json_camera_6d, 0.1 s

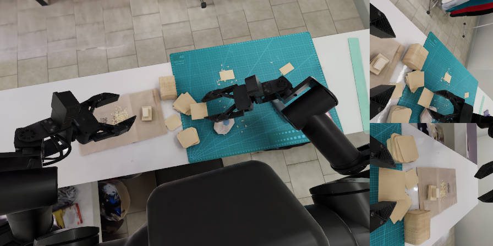R 74 -49 671, -87 22 45, -15 -97 19, 58. L -177 -46 569, 58 -37 72, 64 76 -12, 79. Camera 719, 0 -18 -98
{"right": {"position": [0.074, -0.049, 0.671], "rotation": [-0.479, -0.097, -0.872, -0.146, -0.971, 0.188], "gripper": 0.058}, "left": {"position": [-0.177, -0.046, 0.569], "rotation": [0.502, -0.531, -0.683, 0.638, 0.761, -0.122], "gripper": 0.079}}

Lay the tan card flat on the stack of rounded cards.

{"right": {"position": [0.077, -0.051, 0.673], "rotation": [-0.484, -0.073, -0.872, -0.190, -0.964, 0.186], "gripper": 0.054}, "left": {"position": [-0.103, -0.057, 0.592], "rotation": [0.583, -0.433, -0.688, 0.479, 0.867, -0.139], "gripper": 0.079}}
